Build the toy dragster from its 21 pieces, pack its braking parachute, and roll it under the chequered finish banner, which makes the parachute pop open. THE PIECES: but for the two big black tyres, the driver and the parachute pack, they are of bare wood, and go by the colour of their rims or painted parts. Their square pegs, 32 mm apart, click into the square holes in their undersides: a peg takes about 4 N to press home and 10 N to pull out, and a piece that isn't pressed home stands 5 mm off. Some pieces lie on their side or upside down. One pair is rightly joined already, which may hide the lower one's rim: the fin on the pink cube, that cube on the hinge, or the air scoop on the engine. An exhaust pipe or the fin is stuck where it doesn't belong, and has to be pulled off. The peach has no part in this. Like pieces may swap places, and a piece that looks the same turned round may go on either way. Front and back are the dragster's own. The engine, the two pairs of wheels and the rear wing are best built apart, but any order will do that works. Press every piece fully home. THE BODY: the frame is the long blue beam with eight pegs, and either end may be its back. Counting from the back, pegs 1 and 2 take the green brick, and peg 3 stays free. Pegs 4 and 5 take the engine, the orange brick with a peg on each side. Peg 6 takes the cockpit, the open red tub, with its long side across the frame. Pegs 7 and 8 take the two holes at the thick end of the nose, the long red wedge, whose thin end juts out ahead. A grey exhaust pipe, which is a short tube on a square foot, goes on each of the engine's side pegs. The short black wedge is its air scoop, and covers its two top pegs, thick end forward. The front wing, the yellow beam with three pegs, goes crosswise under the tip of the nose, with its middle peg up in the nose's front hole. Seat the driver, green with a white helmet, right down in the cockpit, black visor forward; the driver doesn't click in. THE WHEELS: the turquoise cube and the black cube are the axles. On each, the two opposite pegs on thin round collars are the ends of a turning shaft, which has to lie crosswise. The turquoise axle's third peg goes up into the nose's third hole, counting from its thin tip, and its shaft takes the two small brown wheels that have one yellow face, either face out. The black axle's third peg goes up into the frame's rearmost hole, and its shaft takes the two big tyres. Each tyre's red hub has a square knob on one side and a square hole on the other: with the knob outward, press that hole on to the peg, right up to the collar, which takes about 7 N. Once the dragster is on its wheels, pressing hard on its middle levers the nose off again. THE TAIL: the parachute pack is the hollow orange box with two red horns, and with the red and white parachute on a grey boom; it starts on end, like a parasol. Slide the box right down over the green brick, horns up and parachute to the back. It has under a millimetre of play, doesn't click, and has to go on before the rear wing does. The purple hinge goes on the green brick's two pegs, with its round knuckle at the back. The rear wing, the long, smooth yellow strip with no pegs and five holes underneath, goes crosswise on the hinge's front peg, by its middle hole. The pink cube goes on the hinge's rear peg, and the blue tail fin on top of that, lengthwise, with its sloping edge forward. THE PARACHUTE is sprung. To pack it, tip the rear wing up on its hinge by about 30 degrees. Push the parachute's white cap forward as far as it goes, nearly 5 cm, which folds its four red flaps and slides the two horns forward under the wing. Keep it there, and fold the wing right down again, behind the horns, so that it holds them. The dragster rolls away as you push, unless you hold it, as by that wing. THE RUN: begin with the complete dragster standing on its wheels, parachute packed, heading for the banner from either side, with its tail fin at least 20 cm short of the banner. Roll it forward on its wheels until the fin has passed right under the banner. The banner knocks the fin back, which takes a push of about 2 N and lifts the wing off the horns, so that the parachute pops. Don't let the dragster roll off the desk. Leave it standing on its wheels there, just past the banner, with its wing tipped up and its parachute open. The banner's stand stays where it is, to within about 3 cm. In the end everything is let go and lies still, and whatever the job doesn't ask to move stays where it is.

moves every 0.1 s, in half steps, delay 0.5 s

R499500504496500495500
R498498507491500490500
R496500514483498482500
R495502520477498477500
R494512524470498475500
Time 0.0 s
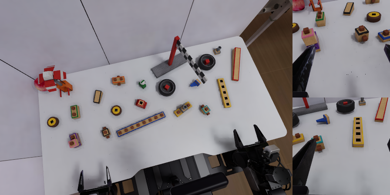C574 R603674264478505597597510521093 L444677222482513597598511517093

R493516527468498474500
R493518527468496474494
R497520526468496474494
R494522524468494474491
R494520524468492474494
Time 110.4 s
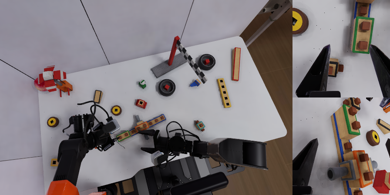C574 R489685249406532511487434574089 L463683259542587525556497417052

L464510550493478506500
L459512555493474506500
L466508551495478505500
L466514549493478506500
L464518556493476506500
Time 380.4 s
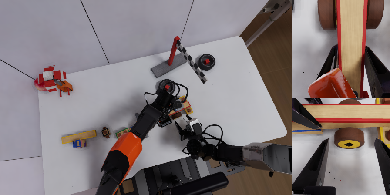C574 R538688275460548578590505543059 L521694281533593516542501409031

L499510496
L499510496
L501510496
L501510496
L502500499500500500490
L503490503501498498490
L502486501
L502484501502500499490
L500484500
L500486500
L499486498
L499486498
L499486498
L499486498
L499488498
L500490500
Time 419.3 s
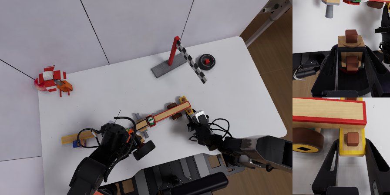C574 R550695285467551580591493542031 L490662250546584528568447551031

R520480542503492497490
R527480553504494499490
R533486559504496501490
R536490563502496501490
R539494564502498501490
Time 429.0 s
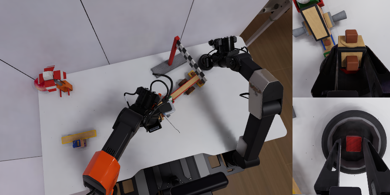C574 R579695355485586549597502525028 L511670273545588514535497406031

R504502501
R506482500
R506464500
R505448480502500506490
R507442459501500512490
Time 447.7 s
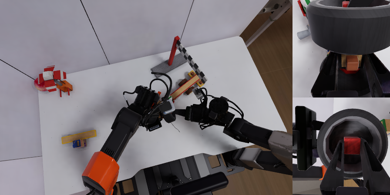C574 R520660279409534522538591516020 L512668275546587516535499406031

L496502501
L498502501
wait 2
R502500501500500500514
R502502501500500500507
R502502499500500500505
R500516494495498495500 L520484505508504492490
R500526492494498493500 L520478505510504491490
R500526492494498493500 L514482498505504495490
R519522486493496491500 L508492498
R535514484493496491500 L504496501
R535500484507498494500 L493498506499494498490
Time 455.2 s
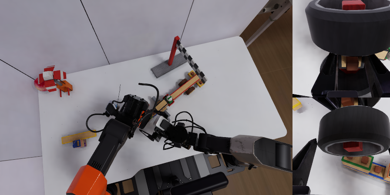C574 R495670270419539544549504587092 L486670278508592539551463577031

R499492504501502504484
R499492504
R499492504
R499492504
R499492502
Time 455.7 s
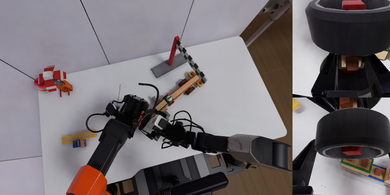C574 R494670271419539544550504587088 L486670278508592539551463577031

R499494502
R499496502
R499496502
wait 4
L501504498498500501516
L499506496496500501516
L499506496496500501514
L496506499
L493486491
L492470486501498502500
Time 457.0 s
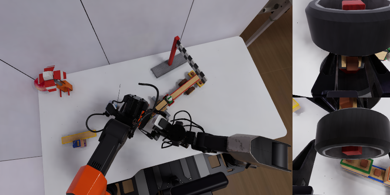C574 R494670272419538545550504587088 L486670278508592540551462577032

R510500514 L492448477502502501500
R516500529 L492434471503504503500
R527498553499504498490 L492454479510512506500
R531492568500508500490 L495484489517520508500
R530490562501508502490 L493506490513516509500
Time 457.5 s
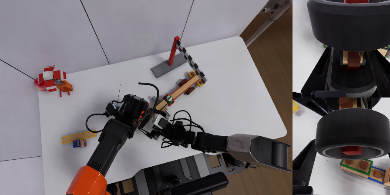C574 R494670272419537545550504586088 L486669277509592538551463578046

R530488564502508501490 L492512488510514507500
R531486566502508501490 L493512490513518509500
R534486571501510502490 L491514490511518509500
R531480560501518502490 L490518488513520509500
R529474550500524500490 L489522491517524510500
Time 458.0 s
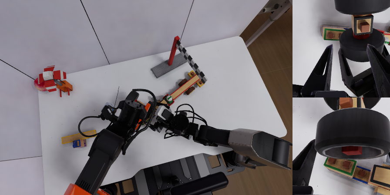C574 R498671281421539547552505585088 L485659273511589545559458569046

R508474508501518502490 L488526487518526512500
R491474474501510504490 L488526487518524512500
R484484465 L489530489518524512500
R487490475 L487530489519526509500
R497492490 L487532489517526510500
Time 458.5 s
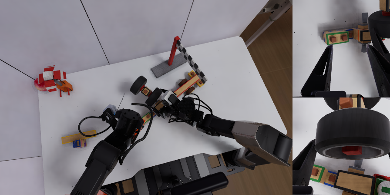C574 R505669296426540555561504579088 L485661272515583554573454551046

R499494496 L485534490518522512500
R499494496 L487534491518524512505
R499496496 L489536491518524512505
R499496496 L488536493518524512500
R499496496 L489538491518524512500
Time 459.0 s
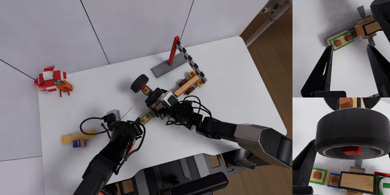C574 R505666295430539560566504575088 L485665270524573563586453521046

L488540493517524510500
L488544495515524510500
L488544495516522512500
L490544494516522512500
L490544494515524510500
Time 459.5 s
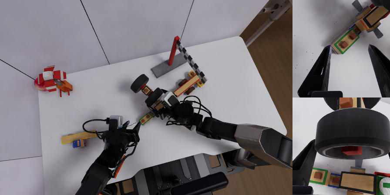C574 R505666294430538560566504575088 L485671269535563569591460490050

L491544496515524510500
L489546499516522512500
L493546498516522512500
L493546498513522511500
L496544499513522509500
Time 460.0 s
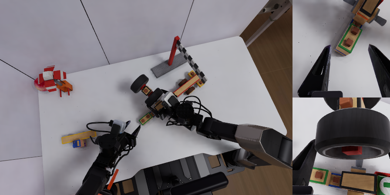C574 R505666294430538560566504575088 L485677267549553569587472460050

L492534500506512507500
L494530502504508507500
L499524502506510507500
L499524502505510505500
L496526501504508505500
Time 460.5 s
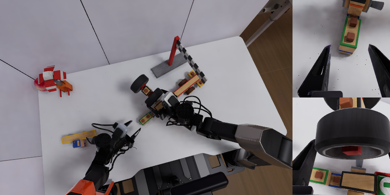C574 R505666294430538560566504575088 L486684267561545565576488436050

L497524503504506505500
L499522504504508505500
L499518502
L494512502
L494508502
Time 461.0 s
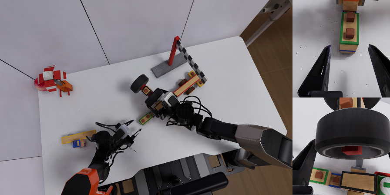C574 R505666294430538560566504575088 L487689268567543561568497427050

L494506502
L494506502
L494506500
L496506499
L496504501
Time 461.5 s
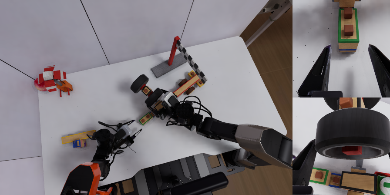C574 R505666294430538560566504575088 L488691268569543558564500423050

L498504501
hold
hold
hold
R512486492 L514504504501502498500
R524474483499502498490 L526508511500506494500
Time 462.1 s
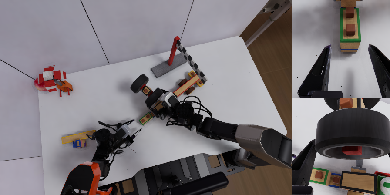C574 R505666294430538560566504575088 L488692268569543559565501424050

R541454474498502499490 L531514514499506496500
R547440468498502501490 L530516517
R550432470 L526510520
R552432469501504504490 L523508514
R554436470498504501490 L518504512
R554438470498502501490 L515504510
R538450481 L513500509
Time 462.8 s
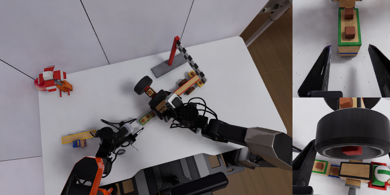C574 R510662291432542560567504574088 L491694270570542557564499423050

R541454482499504502490 L509496504502500499460
R550458480496506499490 L507492502504500499460
R559448475498504499490 L506490500503502497463
R541454482 L504490501503502497469
R544456486499504502490 L504492501502502499469
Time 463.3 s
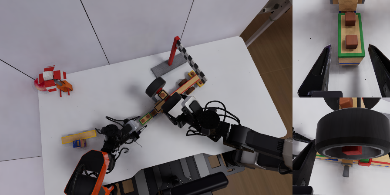C574 R522650284434544561569504572088 L494696273570542557563499423050

R553462483495506497490 L504492501502502499469
R564456482495508497490 L504494501
R544460488 L504494501
R547466491498504501490 L504494501
R557470490495506495490 L504494501
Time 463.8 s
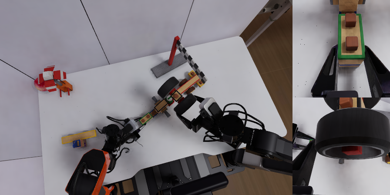C574 R533641280437546562572505569088 L495697274570542558564500423031

R568464491493510496490 L504496501
R549466497496508499490 L502496499
R552472500495508497490 L504488501501502502490
R562478499492510494490 L504480501499502504490
R575474500492512494490 L504474501497500505490
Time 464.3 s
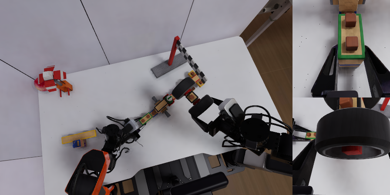C574 R545634276441551563575505566088 L495696274570542558564499423031

R551478503496510499490 L502480501
R555484510496510495490 L503472503496502507490
R565492511491512490490 L504462505493502510490
R569492516492516492490 L505458505493500510490
R563498526492518492490 L506456507493500512490
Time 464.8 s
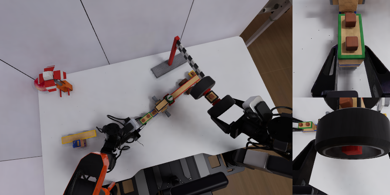C574 R560627275448558563579506561088 L495695274569545557564499423031

R565510532491518490490 L507450509490502515490
R564526544489522489490 L508444512490502515490
R561540556484524488490 L508446514490502515490
R541534543487518491490 L507464510494502508490
R525544545488516493490 L506470513496502507490
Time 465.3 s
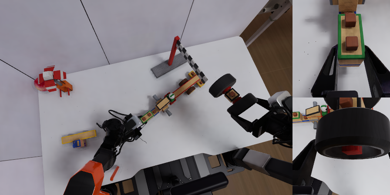C574 R574623275454563562583505555088 L496688274566553553563500423031

R512556551490510493490 L506470515494504508490
R512566557487510491490 L507466517494504510490
R509552541488508493490 L506476513497502505490
R496552538491506496490 L507482517497504505490
R487556543493506498490 L508480523497506505490
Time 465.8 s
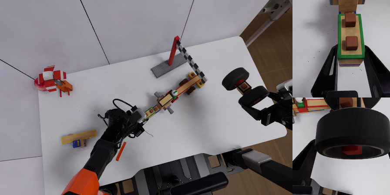C574 R585628283467570563590503544088 L497678276560564547562500422031

R479568545491504496490 L512478528497506505490
R482556532491500496490 L508484521499504504490
R473538530498502501490 L508492527501506502490
R462522535507506502490 L506496538500508500490
R457488524517506510490 L502498531
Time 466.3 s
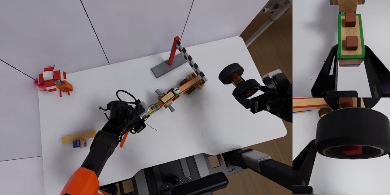C574 R587638293474574562593501538088 L498672279557570542560500420031

R456460506521504515490 L496498516
R470456498518502512490 L493498506
R473444491519502516490 L493498504
R473436491520506521490 L493498504
R475448492517502518490 L493498504
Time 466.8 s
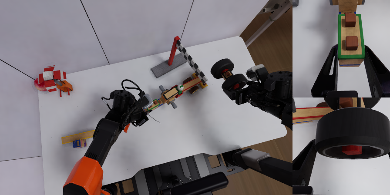C574 R581646302477573565595501532088 L501670285558572537555499416031

R476444488517500518490 L495498504
R477440484519504524490 L495498504
R482450486516502519490 L497498503
R483448482514502521490 L497498503
R482440480514504529490 L499498502
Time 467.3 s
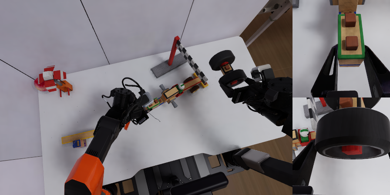C574 R574634302472558576596510528088 L501670286559572537554499416031

R478430473516500535490
R481430470517500537490
R479440469513500538490
R474450466509496539490
R454482463501490533490
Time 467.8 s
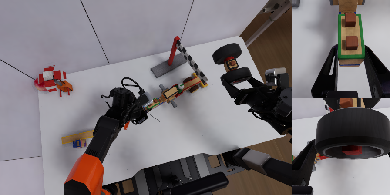C574 R570621299467542584594524525088 L501670286558572537554499416031

R437504461496488530490
R449516473497488518490
R450534477495486505490
R450546479494488502490
R441556475491486498490
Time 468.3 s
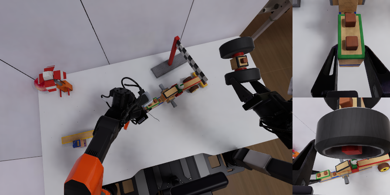C574 R565607292458521588582551527088 L500670286558572537554500416031

R456544483493490498490
R458548483495490495490
R455560479494490493490
R449570473493488491490
R462554482496490493490
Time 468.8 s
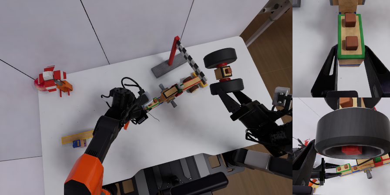C574 R554612286448518584572562531088 L500670286558572538554500416031

R465556479495490491490
R464560475493490491490
R460572470493488490490
R469556478495492491490
R473558476497492490490
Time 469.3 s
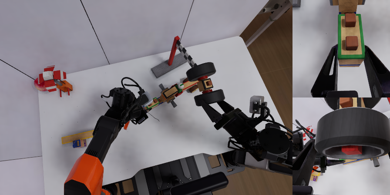C574 R545623280442522579570562534088 L500670286558572538554500416031

R471562471497490490490
R469576465495488489490
R476558473495492491490
R478558475497492488490
R477562469497490490490
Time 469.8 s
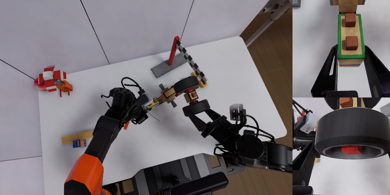C574 R538635275438528573571560537088 L500670286558572538554500416031

R475578463497488488490
R482562474499492488490
R482562474499494488490
R477564471498492492490
R474578466497490488490
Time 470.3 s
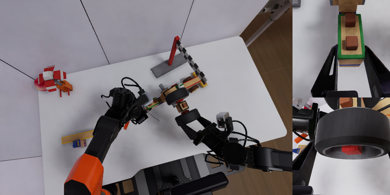C574 R533646268434532568570558541088 L500670286558572538554500416031

R481566476499492488490
R476564480499494490490
R467568480500494492490
R463580477499494490490
R473570485499496488490
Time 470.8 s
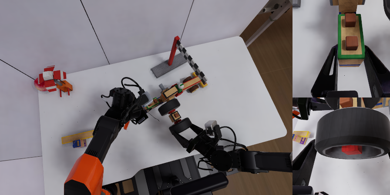C574 R529659261431537563570556544088 L500670286558572538554500416031

R475566491499498490490
R472558497500498494490
R472560497502498493490
R479560500502500491490
R485552500502500491490
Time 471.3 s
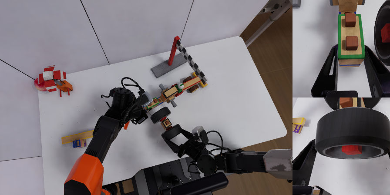C574 R522672257430540559570554547088 L500670286558572538554500416031

R492536500500500492490
R494530502500500494490
R492524502
R492526502
R496528501
